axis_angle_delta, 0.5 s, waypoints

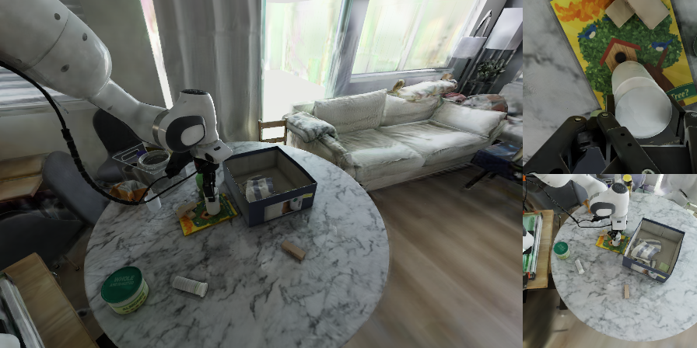R 588 -64 94, 0 0 -100, 75 67 0, 50. Camera 229 -515 583, 67 46 -59, 58 -82 2

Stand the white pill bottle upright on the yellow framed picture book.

position: 0.0 0.0 0.0; rotation: 0.89 -0.46 0.00 0.2; gripper: 7.2
